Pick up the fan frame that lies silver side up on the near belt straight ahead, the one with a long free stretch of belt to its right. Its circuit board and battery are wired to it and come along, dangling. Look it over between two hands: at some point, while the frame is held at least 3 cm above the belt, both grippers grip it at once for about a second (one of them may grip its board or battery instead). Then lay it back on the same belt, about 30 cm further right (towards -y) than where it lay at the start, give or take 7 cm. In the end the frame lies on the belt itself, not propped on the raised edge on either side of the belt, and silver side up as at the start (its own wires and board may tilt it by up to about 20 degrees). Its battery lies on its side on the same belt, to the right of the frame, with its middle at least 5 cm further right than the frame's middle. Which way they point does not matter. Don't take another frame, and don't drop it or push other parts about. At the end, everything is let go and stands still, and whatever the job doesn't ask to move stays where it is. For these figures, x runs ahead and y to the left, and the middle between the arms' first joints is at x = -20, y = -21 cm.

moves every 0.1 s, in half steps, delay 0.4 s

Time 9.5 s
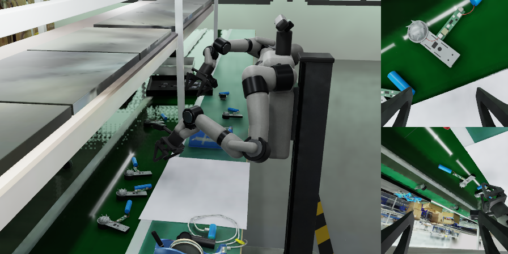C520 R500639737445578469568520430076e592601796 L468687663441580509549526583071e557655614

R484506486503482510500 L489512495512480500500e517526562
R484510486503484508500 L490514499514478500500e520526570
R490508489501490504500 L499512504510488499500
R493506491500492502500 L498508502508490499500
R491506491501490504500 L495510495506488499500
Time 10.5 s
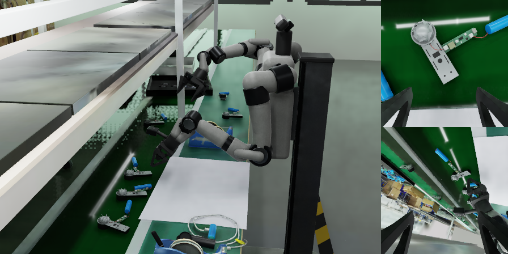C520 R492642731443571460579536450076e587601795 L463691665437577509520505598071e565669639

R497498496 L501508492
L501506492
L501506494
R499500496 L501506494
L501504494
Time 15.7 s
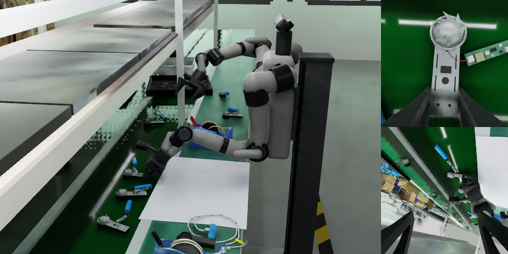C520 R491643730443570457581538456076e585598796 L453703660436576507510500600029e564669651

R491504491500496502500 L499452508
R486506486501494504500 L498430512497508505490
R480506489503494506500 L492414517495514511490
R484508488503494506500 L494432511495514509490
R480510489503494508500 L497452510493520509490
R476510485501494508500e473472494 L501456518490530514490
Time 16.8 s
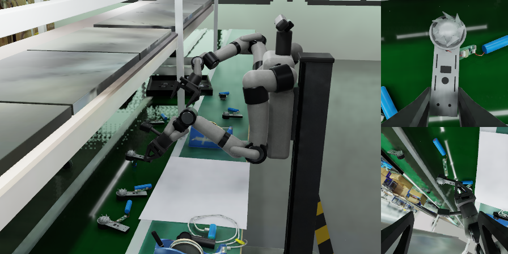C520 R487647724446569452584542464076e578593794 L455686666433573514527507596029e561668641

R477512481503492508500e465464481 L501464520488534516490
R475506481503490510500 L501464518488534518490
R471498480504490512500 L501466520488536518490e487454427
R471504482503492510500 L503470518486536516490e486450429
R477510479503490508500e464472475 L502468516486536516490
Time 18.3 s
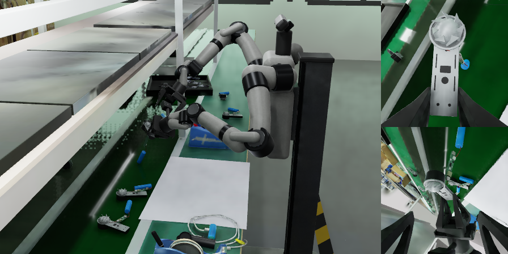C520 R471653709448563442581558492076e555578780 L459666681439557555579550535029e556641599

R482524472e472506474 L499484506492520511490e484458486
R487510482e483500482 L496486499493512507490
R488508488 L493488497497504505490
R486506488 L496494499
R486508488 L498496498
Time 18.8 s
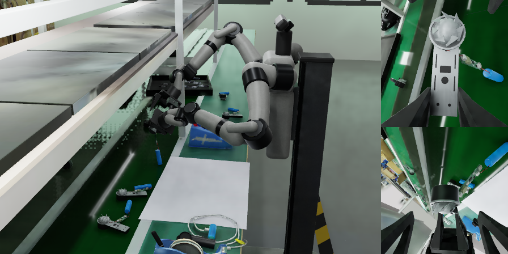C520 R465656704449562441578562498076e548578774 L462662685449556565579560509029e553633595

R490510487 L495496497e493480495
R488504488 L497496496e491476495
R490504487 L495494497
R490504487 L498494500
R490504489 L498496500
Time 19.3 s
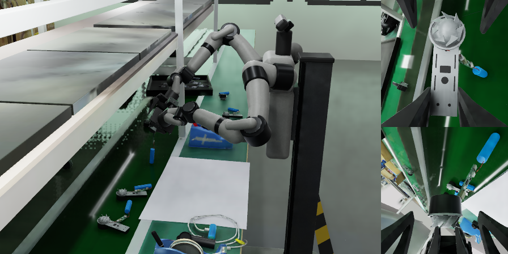C520 R463659702449563441578562498076e545579770 L461661685450557566578562506029e552630594

R493500491
R493498495 Le493486497
R495496495 Le495486497
R495496495
R495496495
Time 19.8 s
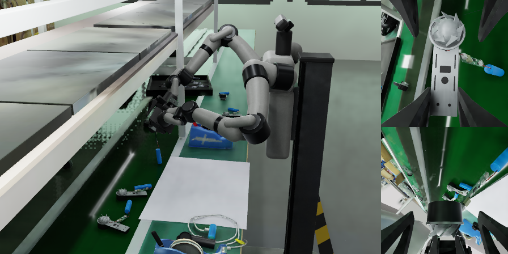C520 R461661700449563441578562498076e543580769 L461661685450557565578562505029e551627593

R495496495
hold
hold
hold
hold
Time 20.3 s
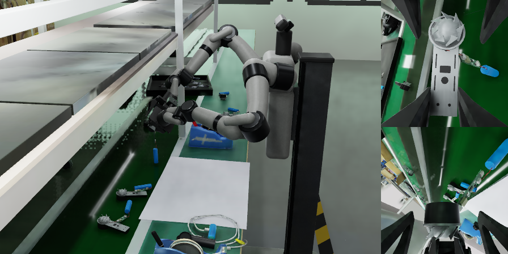C520 R461660700449562441578562498076e543581768 L460660685450556565578563506029e551626593

hold
hold
hold
hold
R500500500500500500495
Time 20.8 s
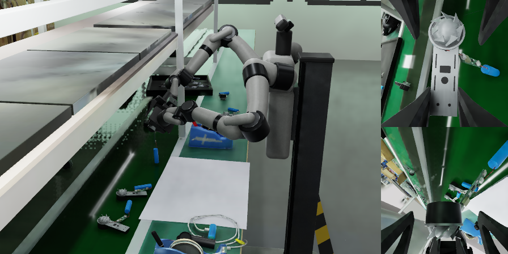C520 R461660700448561441578563497076e543581768 L461660685450556565578563506029e551626593

R500500500500500500495
R500500502500500500490
R500500500500500500490
R500500502500500500490
R500500502500500500490
R500500502500500500490
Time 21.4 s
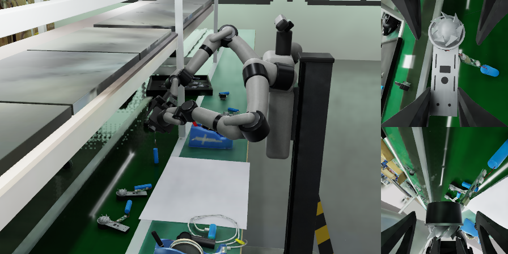C520 R461660699448561441578563497069e542581768 L461660685450556565578563506029e551626593

R500500500500500500490
R500500500500500500490
R500500500500500500490
R502502500500500498490
R502502500500500498490
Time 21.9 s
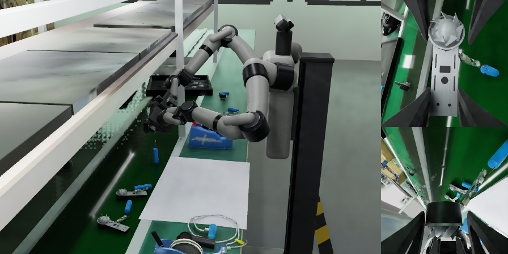C520 R461660699448561441578563497048e542581768 L461660685450556565578563506029e551626593

R502502500500500498495
R502502500500500500495
R500500500500500500495
R500500500500500500505
hold
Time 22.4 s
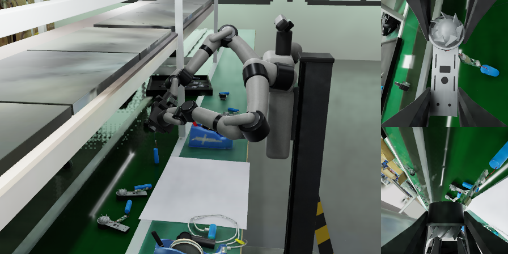C520 R460660700448561441578563497041e542581768 L461660685450557565578563506029e551626593

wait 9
R500500500500500500528
R500500500500500500528
R500500500500500500518
hold
hold
hold
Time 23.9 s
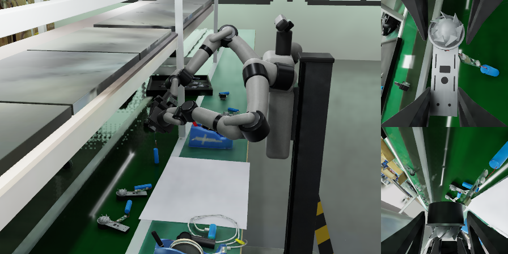C520 R460660700448561441578563496057e543581769 L461660685450557565578563506029e551626593

hold
R512484516
R527468531
R535458544500506498500
R536454551499510496500
R542458553499512492500 Le493484497
R544462554496518488500 L498500516501502494490e485488506
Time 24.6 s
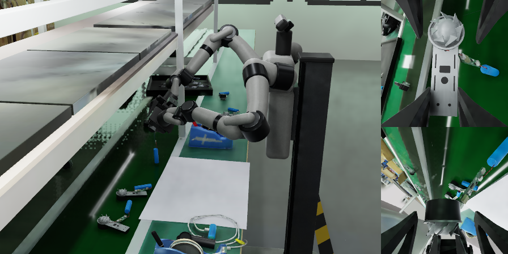C520 R463659700448561440578562496067e544580770 L461660685450557565578563506029e551625593

R544464552494522489500 L499496533504504487490
R539470545494522489500 L497492537506502487490
R539470543496522488500e556480524 L498494553507502481490
R541472543496522486500e558480524 L500500569508504471490
R533474534496520488500 L500494569510506474490
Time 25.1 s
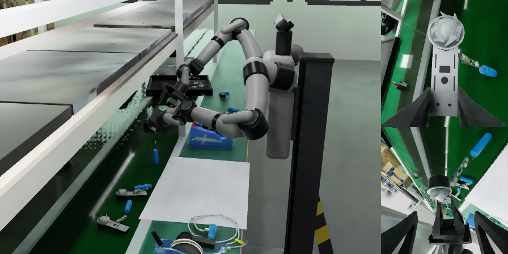C520 R473650712447563444581556486067e558574780 L461661686452558566580560505029e549624594

R531474530494520489500 L498486571511506476490
R537478533494522487500 L498494573508504473490
R532478528494520489500 L502494570508504475490
R530486526488522488500 L503488574511506476490
R539506529491522481500 L501494575508506475490
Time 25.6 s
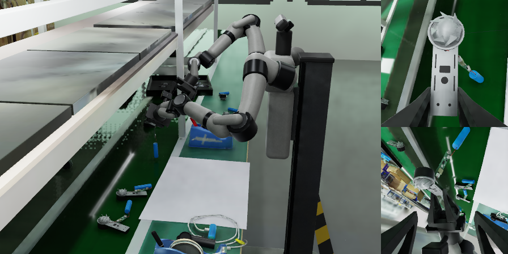C520 R483645722444567452583546468067e572573787 L459660699464561571589544507029e541629603

R534494523494520485500 L503496578508506475490
R530496524494522485500 L506490584509506477490
R531498522494520485500 L506492582509506478490
R527492522494520489500 L508492586509506480490
R514498516497514492500 L508494557506504487490
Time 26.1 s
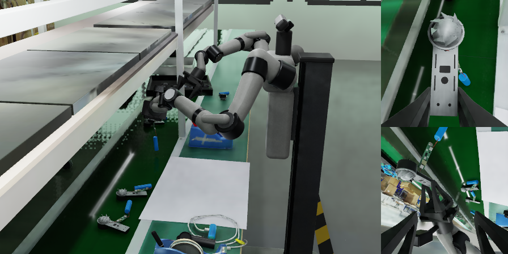C520 R491640729443571459580536451067e584592795 L458660715480562576597523507029e532632616

R514498516497516492500 L510496557505504489490
R521496519496520488500 L510498567504504487490
R521490521496522488500 L511498579504504487490
R521492521496524488500 L517492587505506491490
R521486521496524488500 L514494583503504495490
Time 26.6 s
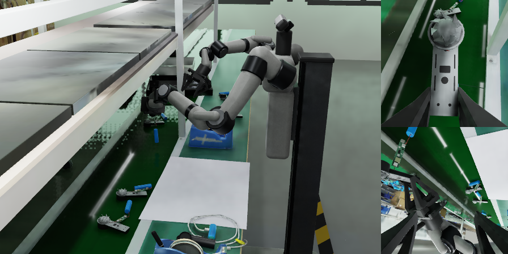C520 R497639733446576463575524438067e590599796 L458659731491559580600508505029e526634631

R519488519498522488500 L513498573504504497490
R521488521498522488500 L513500573
R522484525496526488500e513516494 L509500576
R517486520497522490500 L512496567502502502490
R523502521496522484500 L514494569
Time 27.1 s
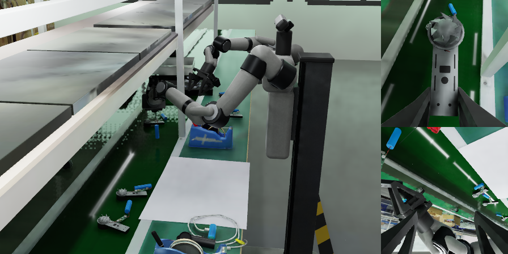C520 R504639737450581469565511424067e593601796 L460659749498557582600499503029e523633645

R537508521495524479500 L510502571505500503490
R521494519496520488500 L510504555
R504494514500508498500 L512514531502500502490
R501500506 L507540509498498500490
R501502504 L506550475496488499490
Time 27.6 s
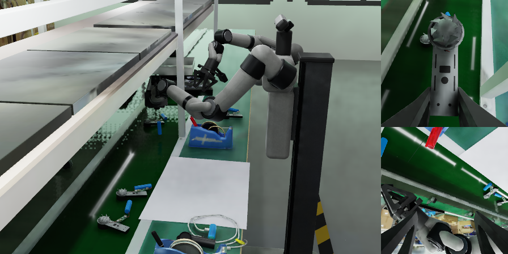C520 R510635741454585476549502413067e595602795 L461661764498556583600498504029e522632657

R501502504 L508542446496480499490
L508530430494476499490
L505536424492472497490
L508532442493480495490
L513536448493478495490
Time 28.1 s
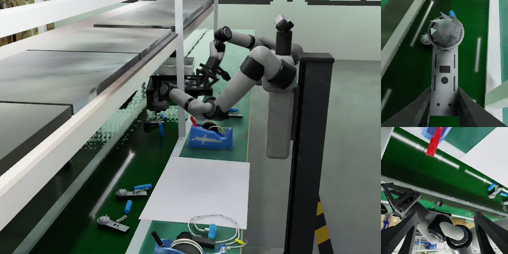C520 R511635742455586477544499410067e596603795 L462666766492556583600500509028e524634660

L510536440491472495490
L512532454493478495490
L510540454491476493490
L504542447489468494490
L507530465493478495490
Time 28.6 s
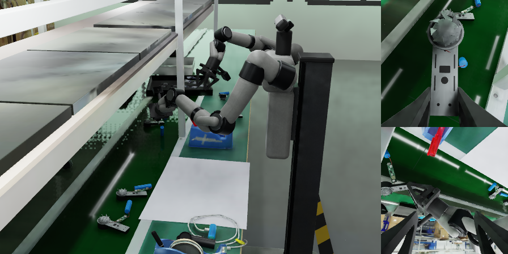C520 R511635743455586478544500410067e596604795 L462672751475561576595500531028e530644650

L500540470493478493490
L487546464491470491490
L490534475493478493490e510510515
L485540492493484493490e499500524
L469548492493480491490
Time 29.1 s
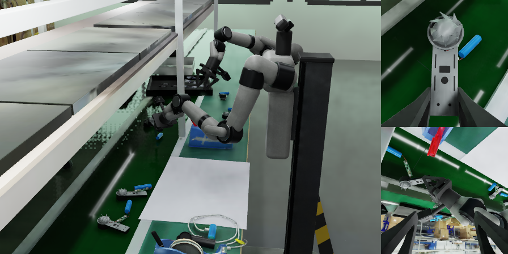C520 R511635743455586478544500410067e596604795 L463682739462568563586499551028e536651648

L463544493493480493490
L470532500495486497490
L479528507498492498490
L482522505
L482512505498496500490
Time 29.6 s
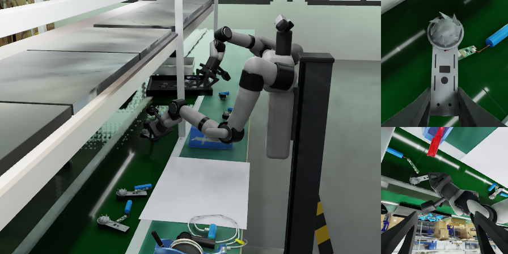C520 R511635743455586478544500410067e596604795 L456692733456575550574499568028e538653654

L484510504
L487506506500498502490
L490502503
L492504501
L492506503
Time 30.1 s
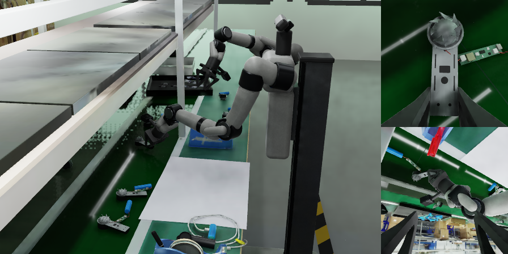C520 R511635743455586478544500410067e596604795 L452700732455577545569498573028e536651659

L493506505
L493506505
L495500507
L499498504
L501498504
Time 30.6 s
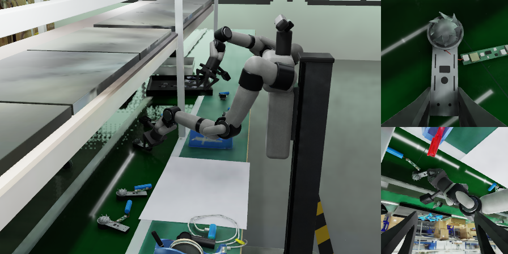C520 R511635743455586478544500410067e596604795 L450702732454577544568499574028e536651660

L499498504
L499498504
L501498504
hold
hold
L500498502500500500522
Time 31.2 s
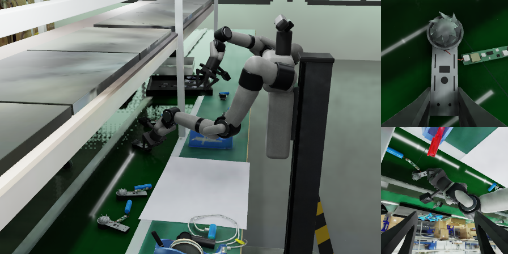C520 R511635743455586478544500410067e596604795 L449703732453577544568499574028e535650661

L500498502500500500522
L500498502500500500521
hold
hold
hold
hold
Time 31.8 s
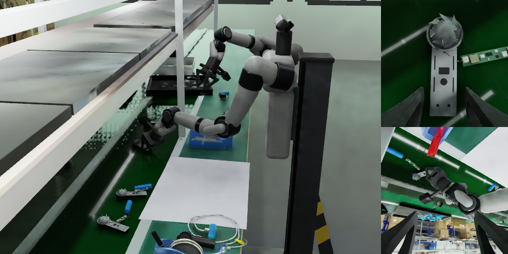C520 R511635743455586478544500410067e596604795 L449703733453577544568499574047e535650661

L507486493
L514470486
L523450476
L534450467
L541450462
L539450464
L525474478
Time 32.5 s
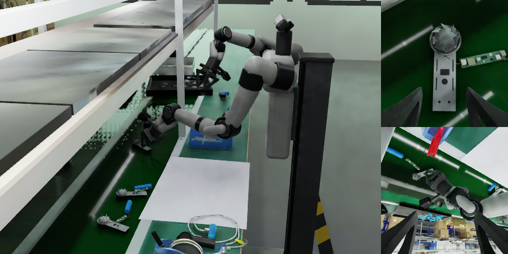C520 R511635743455586478544500410067e596604795 L450697732452576545568499573049e536651659

L513500490
L509514495
L509514495
L507512495
L507512495
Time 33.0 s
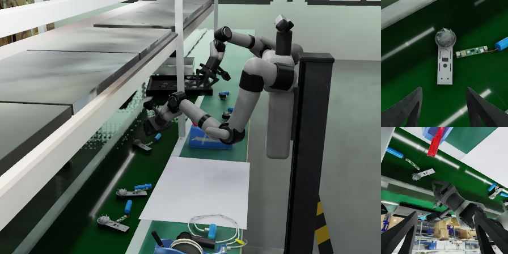C520 R511635743455586478544500410067e596604795 L455683726452575545568500574049e539654653

L506508497
L504506499
hold
hold
hold
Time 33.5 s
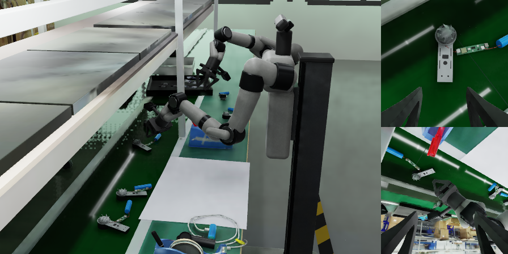C520 R511635743455586478544500410067e596604795 L456684725453576544568499574049e539654653

hold
hold
hold
hold
hold
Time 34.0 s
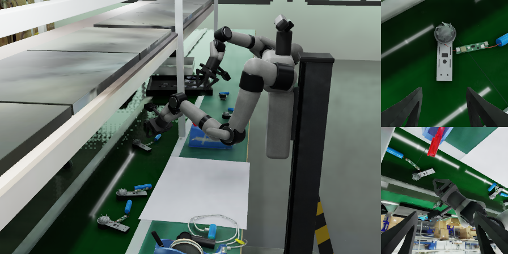C520 R511635743455586478544500410067e596604795 L457685726453576544568499574049e539654653

hold
hold
hold
hold
hold
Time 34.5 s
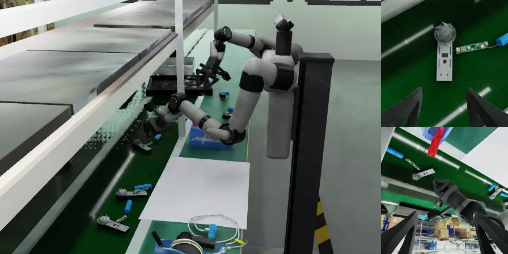C520 R511635743455586478544500410067e596604795 L457685726453576544568499574049e539654653

done
